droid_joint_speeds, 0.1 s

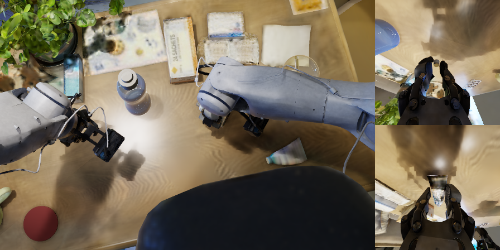R joints -21 -62 -3 -87 158 -18 -73, 363 -94 42, -3 -1 -100, -73 68 2, 36. L joints -22 -65 66 -91 70 -27 7, 383 236 75, -3 -10 -99, -68 73 -5, 14. Camera 187 20 1059, 16 -4 -99, -22 -97 0

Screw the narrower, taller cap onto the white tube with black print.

[-0.01, 0.15, 0.01, -0.18, -0.02, 0.03, 0.07, 0.79, 0.00, 0.05, -0.13, -0.15, -0.12, -0.02, -0.11, 1.00]
